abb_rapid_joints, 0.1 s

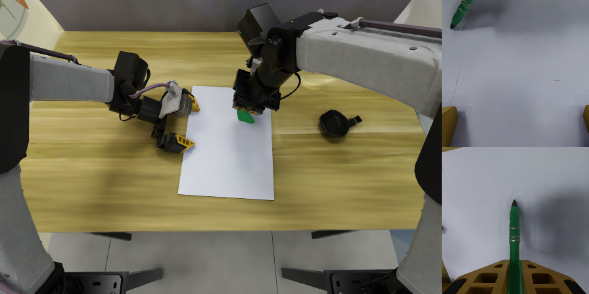R joints 29 122 94 -48 -9 42, 391 -45 53, 14 27 -95, -17 -94 -29, 7. L joints -12 126 72 -24 59 76, 364 80 13, -6 -85 -52, -100 8 -1, 94. Camera 62 14 539, 42 -1 -91, -1 -100 1
T_ROB_R: MoveAbsJ [29.2,122.0,94.2,-47.6,-9.2,41.9], vmax, fine, tool0;
T_ROB_R: g_MoveTo 6.9;
T_ROB_L: MoveAbsJ [-12.1,125.7,71.7,-23.7,58.7,75.8], vmax, fine, tool0;
T_ROB_L: g_MoveTo 94.0;

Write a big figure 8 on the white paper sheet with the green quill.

T_ROB_R: MoveAbsJ [27.3,117.4,87.2,-45.0,-9.5,42.0], vmax, fine, tool0;
T_ROB_R: g_MoveTo 0.0;
T_ROB_L: MoveAbsJ [-11.7,126.6,69.9,-23.1,55.0,76.2], vmax, fine, tool0;
